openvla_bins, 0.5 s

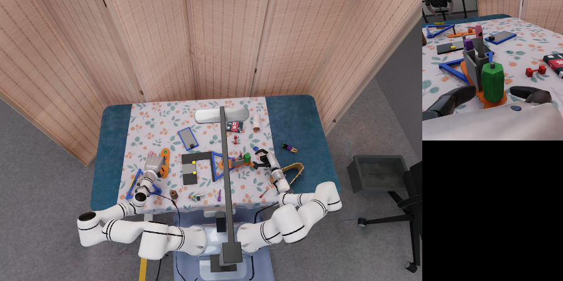R 245 99 1374, -91 -13 40, 32 -83 46, 46, tips -9 92 127, -21 129 150, -26 82 95, -39 82 75, -56 86 66. L -260 156 1326, 44 42 79, 8 -90 44, 52, tips 19 88 124, 37 137 142, 39 81 90, 54 82 79, 65 87 60. Camera 1359, -2 -46 -89

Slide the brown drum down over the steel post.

128 129 128 127 128 128 131 128 128 128 128 128 128 128 128 128 128 128 128 128 128 128 134 167 117 122 167 106 147 128 128 128 128 128 128 128 128 128 128 128 128 128 128 128
